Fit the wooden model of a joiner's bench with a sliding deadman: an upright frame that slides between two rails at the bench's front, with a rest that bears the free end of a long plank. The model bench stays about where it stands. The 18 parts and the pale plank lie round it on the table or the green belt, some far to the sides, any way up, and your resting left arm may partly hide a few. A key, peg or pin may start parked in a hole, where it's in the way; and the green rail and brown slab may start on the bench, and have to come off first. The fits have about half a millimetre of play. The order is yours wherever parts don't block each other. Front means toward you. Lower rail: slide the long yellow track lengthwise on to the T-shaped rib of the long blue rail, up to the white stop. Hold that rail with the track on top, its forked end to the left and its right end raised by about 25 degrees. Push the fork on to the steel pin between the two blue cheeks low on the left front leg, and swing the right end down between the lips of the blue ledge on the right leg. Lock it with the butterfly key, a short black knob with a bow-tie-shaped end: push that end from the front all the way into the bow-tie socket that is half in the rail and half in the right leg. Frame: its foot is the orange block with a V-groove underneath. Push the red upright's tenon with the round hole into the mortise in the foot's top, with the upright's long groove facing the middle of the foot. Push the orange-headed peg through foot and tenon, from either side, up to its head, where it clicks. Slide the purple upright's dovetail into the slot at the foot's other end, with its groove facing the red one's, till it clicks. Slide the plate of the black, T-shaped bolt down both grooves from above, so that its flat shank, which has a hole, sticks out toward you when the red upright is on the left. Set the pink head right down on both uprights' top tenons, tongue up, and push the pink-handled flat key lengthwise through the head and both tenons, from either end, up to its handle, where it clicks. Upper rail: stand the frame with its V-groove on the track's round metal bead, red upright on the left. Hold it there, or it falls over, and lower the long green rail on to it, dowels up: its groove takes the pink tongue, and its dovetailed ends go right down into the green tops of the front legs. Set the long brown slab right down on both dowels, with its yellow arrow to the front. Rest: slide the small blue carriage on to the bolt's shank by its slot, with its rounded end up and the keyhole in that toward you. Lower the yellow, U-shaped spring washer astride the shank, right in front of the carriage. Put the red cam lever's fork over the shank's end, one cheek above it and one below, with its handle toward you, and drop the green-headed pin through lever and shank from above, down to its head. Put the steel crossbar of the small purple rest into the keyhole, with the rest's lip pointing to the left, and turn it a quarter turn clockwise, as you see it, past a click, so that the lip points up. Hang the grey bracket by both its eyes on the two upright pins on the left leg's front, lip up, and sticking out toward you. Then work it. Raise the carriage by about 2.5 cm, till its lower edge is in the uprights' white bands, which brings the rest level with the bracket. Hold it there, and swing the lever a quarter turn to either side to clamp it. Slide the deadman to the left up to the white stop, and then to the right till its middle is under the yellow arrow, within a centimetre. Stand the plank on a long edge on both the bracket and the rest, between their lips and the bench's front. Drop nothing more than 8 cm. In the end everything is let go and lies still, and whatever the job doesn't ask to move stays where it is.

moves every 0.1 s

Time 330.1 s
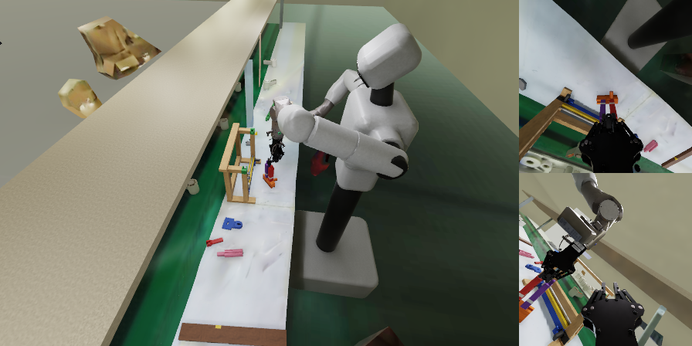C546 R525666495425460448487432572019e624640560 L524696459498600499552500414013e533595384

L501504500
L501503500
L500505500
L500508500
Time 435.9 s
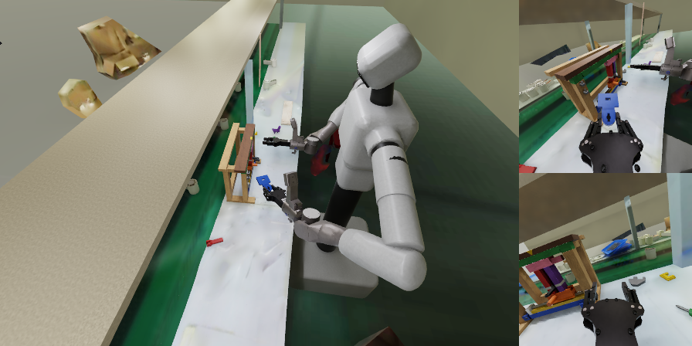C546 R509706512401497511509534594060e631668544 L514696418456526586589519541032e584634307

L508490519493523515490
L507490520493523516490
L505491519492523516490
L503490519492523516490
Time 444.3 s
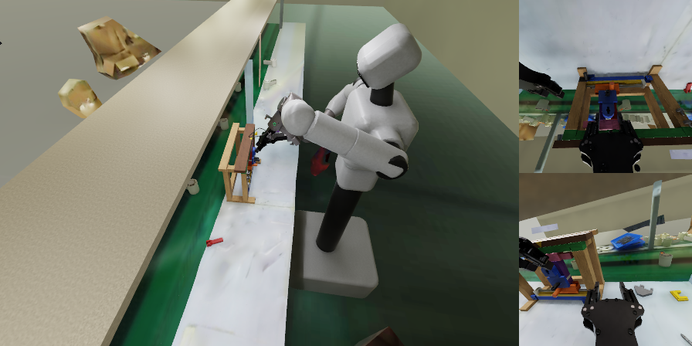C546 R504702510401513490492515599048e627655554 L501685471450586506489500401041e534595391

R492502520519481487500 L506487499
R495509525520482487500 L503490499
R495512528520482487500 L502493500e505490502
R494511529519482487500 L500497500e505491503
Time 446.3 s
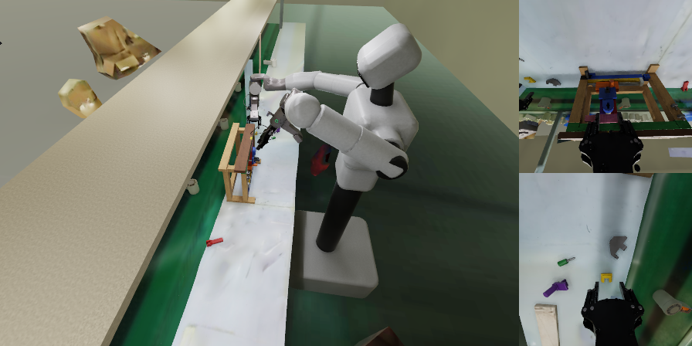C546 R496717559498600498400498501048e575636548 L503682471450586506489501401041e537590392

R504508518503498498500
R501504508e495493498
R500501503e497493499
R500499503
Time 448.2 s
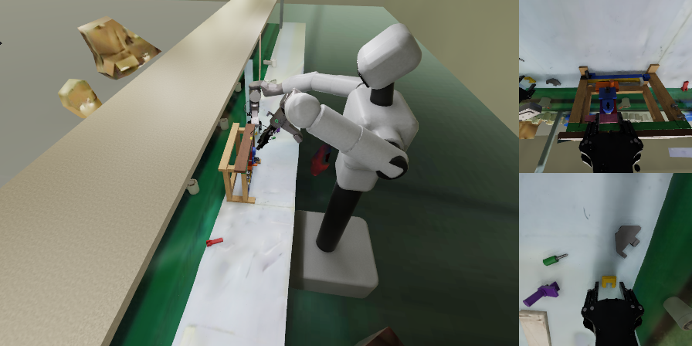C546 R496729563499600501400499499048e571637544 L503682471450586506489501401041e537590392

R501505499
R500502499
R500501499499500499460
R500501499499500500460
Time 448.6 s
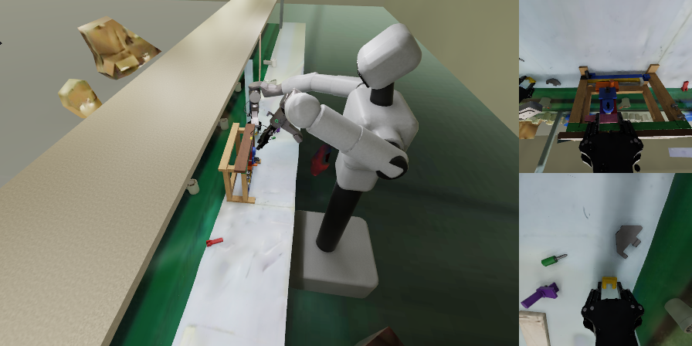C546 R496730563500600500400500498035e570638544 L503682471450586506489501401041e537590392

R501501499500500500465
R501501499500500500467
R501501500500500500467
R501501500500500500467
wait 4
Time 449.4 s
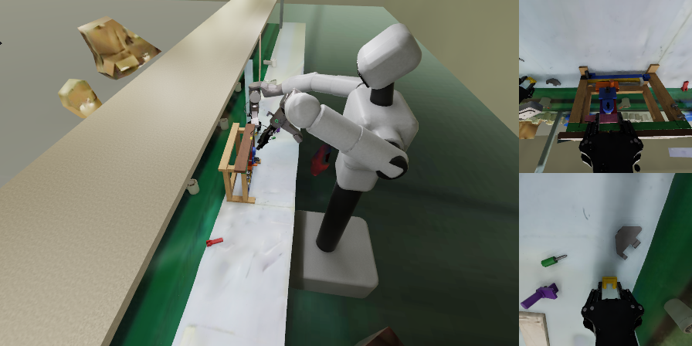C546 R496730562500600500400500498034e571637544 L503682471450586506489501401041e537589390

R501491500 L503488494505501498500
R500481500 L506476489510502495500
R498473500 L501460481517502492500
R497470498 L497452477522503489500
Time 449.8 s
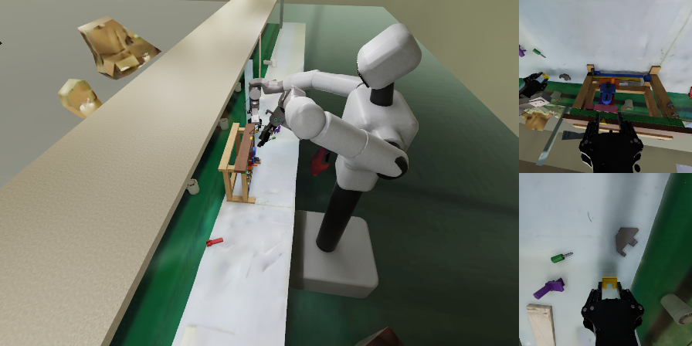C546 R497723562501600501400501498034e573634547 L504671466458588523486519403041e536588374

R500475488497503504490 L473462478522503489500
R502480479495505507490e524484520 L453475483521503490500
R507479469493507508490e533483523 L451489486516500492500
R510475464492508509490 L457495488512500493500
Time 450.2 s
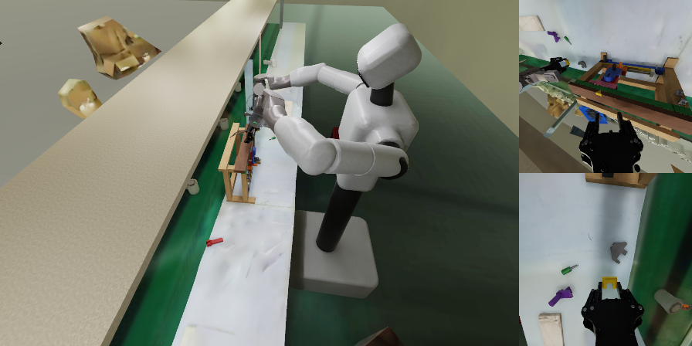C546 R498715552491599493401492508034e583629554 L489661460471583548486546412041e537594353

R511471454490510512490 L472499494507501495500
R512469449489512513490 L479499494504499497500
R513470445487512514490 L492500498e498509497
R513472445486513515490 L497500499e498507497
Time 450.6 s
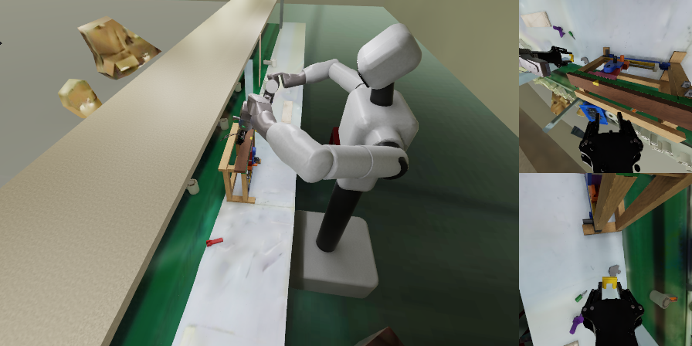C546 R502703531469593480408475530034e600627561 L482661459474581552487551415041e536597352

R511479450486514515490
R508485452485515515490
R506492458485515515490
R505496462485515515490
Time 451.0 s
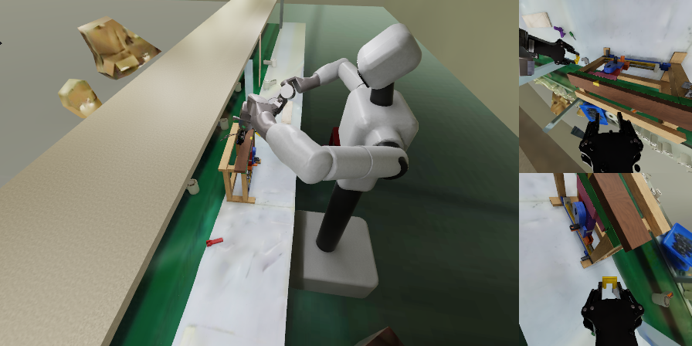C546 R503696512442576472426464556034e612627563 L482661459474581552488551415041e536598351

R505497464485516515490
R506497464485515515490
R508495463485515515490
R509493464484515514490
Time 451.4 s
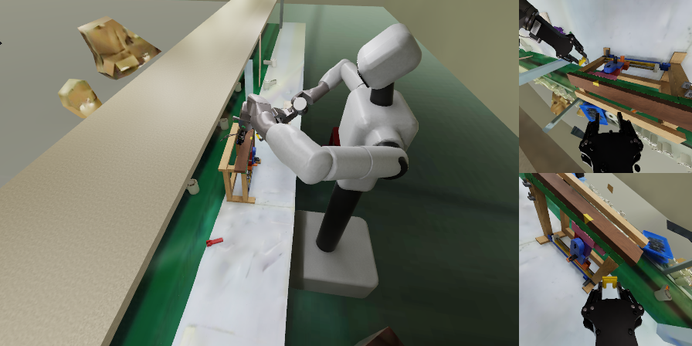C546 R503692499418552476452463580034e614630563 L482661459474581552488551415041e536598351

R509494461483514514490
R507496462484515515490
R504504461484514514490
R500509460483514514490
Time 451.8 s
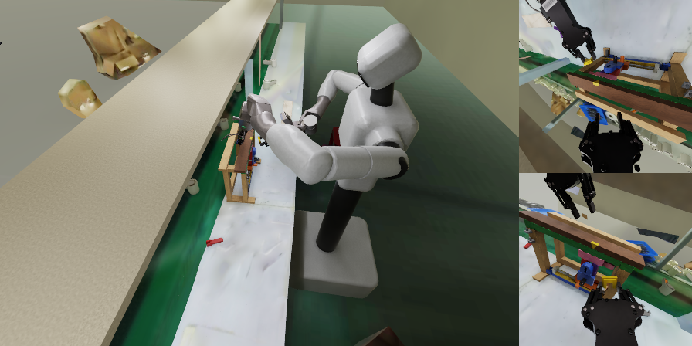C546 R504689487404526488481475595033e605643558 L482661459474581552488551415041e536598351

R496517463484515514490e468568463
R494521462484514515490e477573451
R495522469486513512490
R495520475489511509490
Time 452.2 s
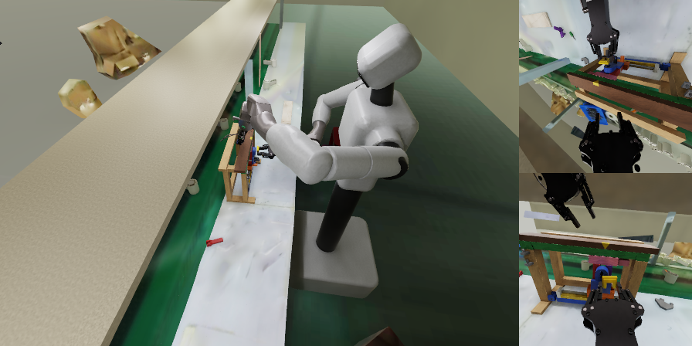C546 R501695475400505505505494600033e595667542 L482661459474581552488551415041e536598351

R495512482492507507490
R496508488495504504490e513527475
R497503495498502502490e516518486
R501505501
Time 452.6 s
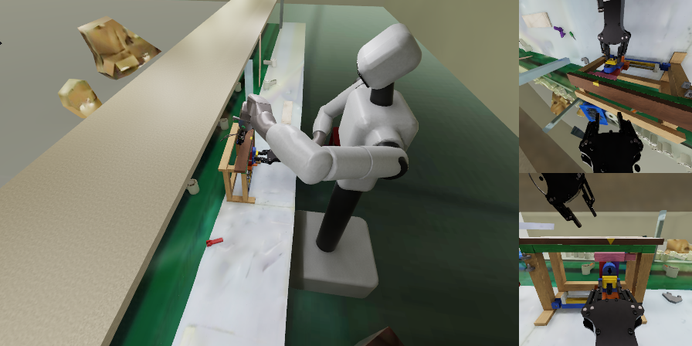C546 R500698471401500510510500599033e597676533 L482661459474581552488551415041e536598351

hold
hold
R498499500
R498499500
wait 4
R499500499
R500502498500499502490
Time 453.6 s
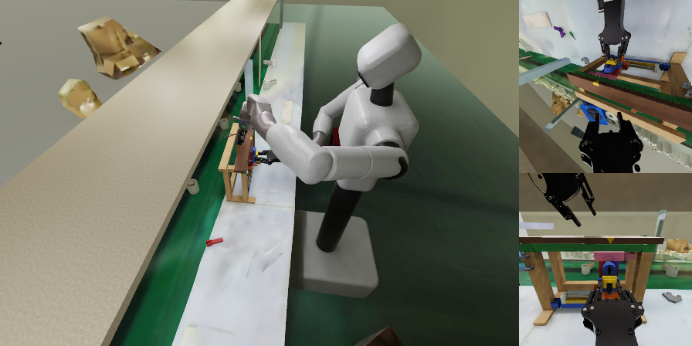C546 R500698471401499510510500599033e598677532 L482661459474581552488551415041e536598351

R500503499e514508495
R501504500e519510494
R502506502
R501505501
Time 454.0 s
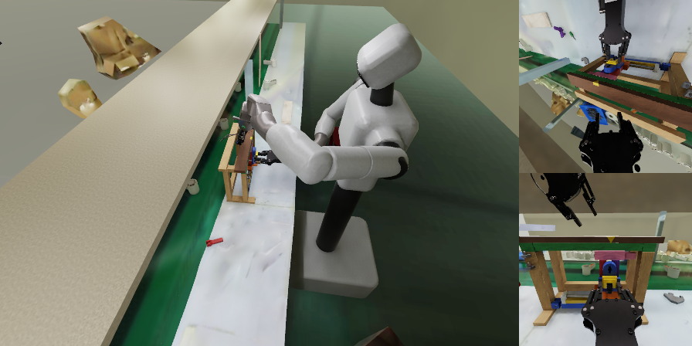C546 R500699470400498509509500600033e602679531 L482661459474581552488551415041e536598351

R501504500
R501503500e516508493
R501505499e519510491
R502510502
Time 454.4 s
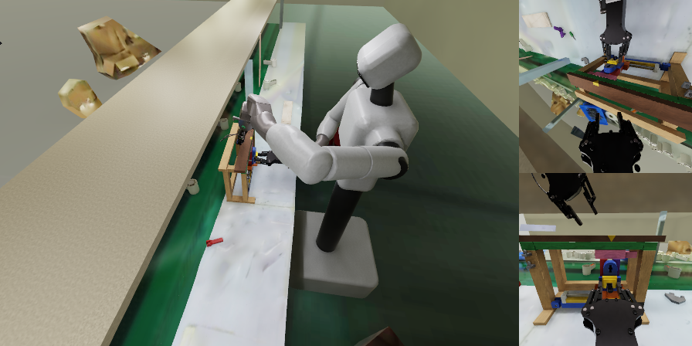C546 R500700470400497509509500600033e606681529 L482661459474581552488551415041e536598351

R501509501
R501507500
R501506500e512506492
R501505499e515507492
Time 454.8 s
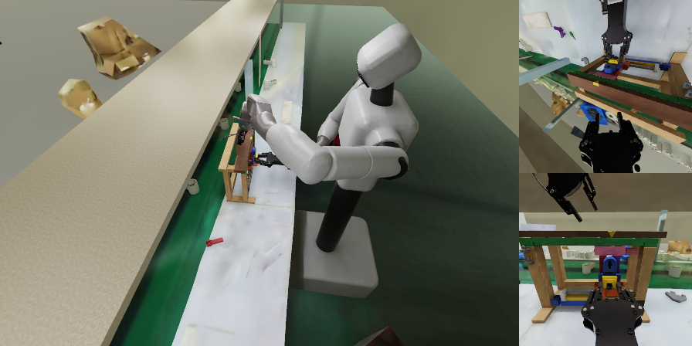C546 R500702470400497509509500600033e608683527 L482661459474581552488551415041e536598351

R502505501
R501503500
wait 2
R500502500
R499503499
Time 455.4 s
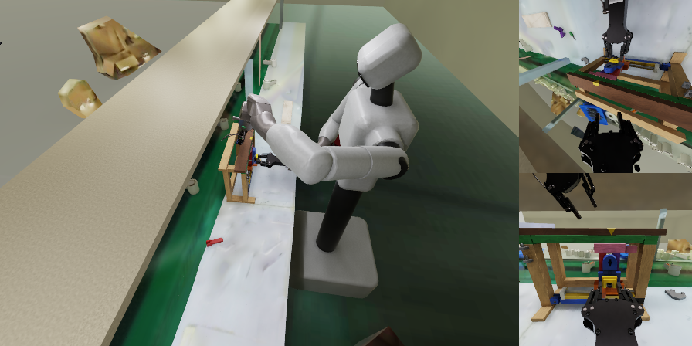C546 R500703470400498510510500600033e610684526 L482661459474581552488551415041e536598351

R499502499
hold
Re504502498
Re504502498
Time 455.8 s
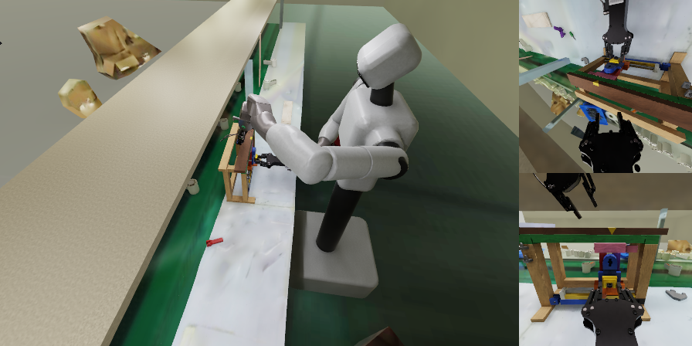C546 R499703470400498510510500600033e610684525 L482661459474581552488551415041e536598351

hold
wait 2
R499500500
R497500501
R496500501
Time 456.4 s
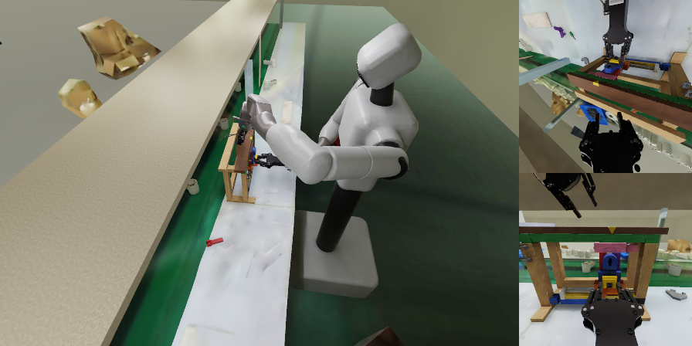C546 R499704470400498509509500600034e611684525 L482661459474581552488551415041e536598351

R495499501
R494499501e504503495
R494499501e504503494
R498501501
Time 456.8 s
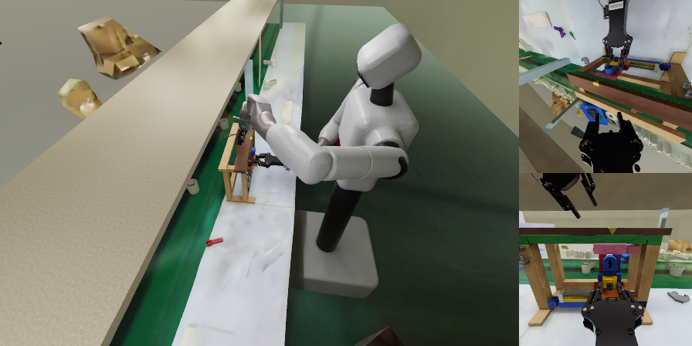C546 R497703470400498509509501600034e611685524 L482661459474581552488551415041e536598351

hold
R500500500
hold
hold
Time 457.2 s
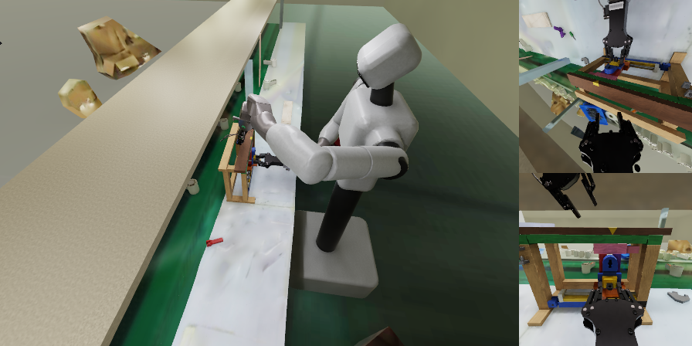C546 R497703470400498509509500600034e611685524 L482661459474581552488551415041e536598351

hold
R500500500500500500514
R500500500500500500511
R500500500500500500509
hold
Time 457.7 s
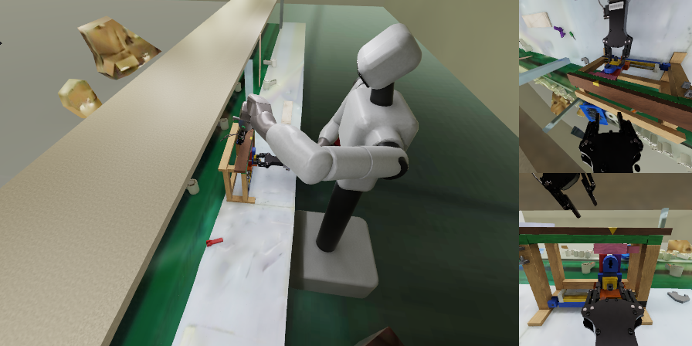C546 R497703470400498509509500600043e612685524 L482661459474581552488551415041e536598350

hold
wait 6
R509500499 L505492489505498498489
R517500498 L510485477510495495489
R515491500 L508480463517490492492
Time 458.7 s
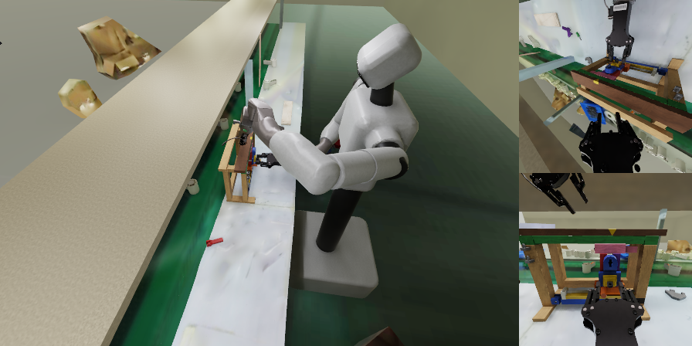C546 R501702470400498509509500600043e614685525 L484657452475577559495560420032e540600342

R507480503500499500500 L507478457522487490500
R505470508501498502500e512493513 L499486455522484490500
R506466513502497503500e514490518 L493493459521483490500
R514484527505494506500 L489498462521482490500
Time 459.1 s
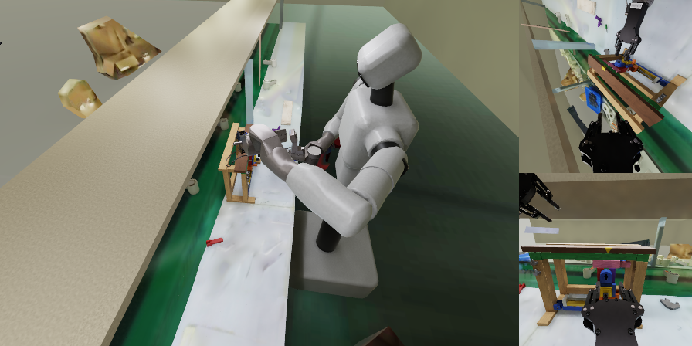C546 R503691473400493505505499600043e618681530 L483651436469558575520581445031e554609322

R520501537507490509500 L485501462521481490500
R516525530507493505500 L484504463520481490500
R507536517505498501500 L484505464520481490500
R503529506 L483506465520480490500e525519485
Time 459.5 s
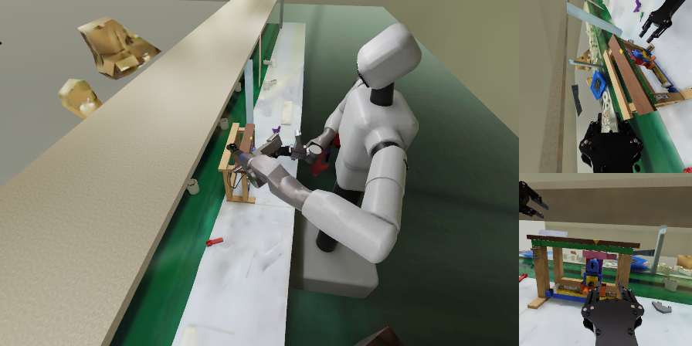C546 R508698482401486497498492600043e621675539 L476650423456541580540588476031e564616313

R502520502501499500500 L482508465519480490500
R501509500 L482507467520481490500
R501504500 L481507467520481490500
L483511466519481489500
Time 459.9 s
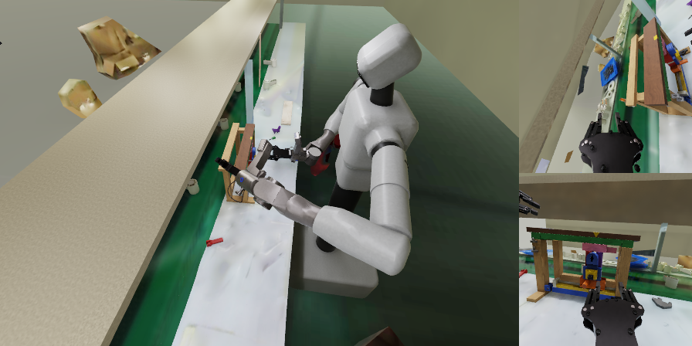C546 R508702483401486496497491600043e621676538 L467652407436524573555581521031e572621309

L485514467518481489500
L487515468518480489500
L488516469518480488500
L491521470517481488500
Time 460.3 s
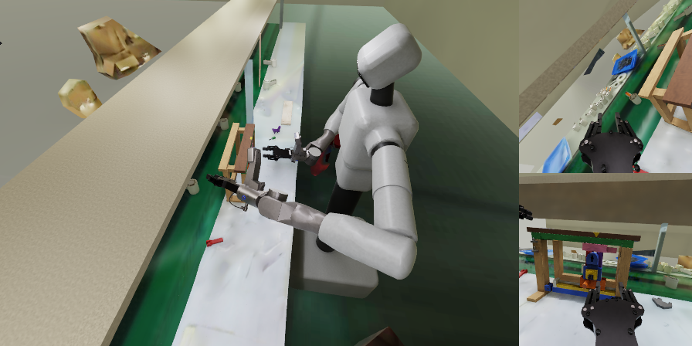C546 R509702483401486496497491600043e621676538 L460657393420517557554561558031e575623308

L493524471517481487500
L497529472516481486500
L498530473516481486500
L502536475515481485500
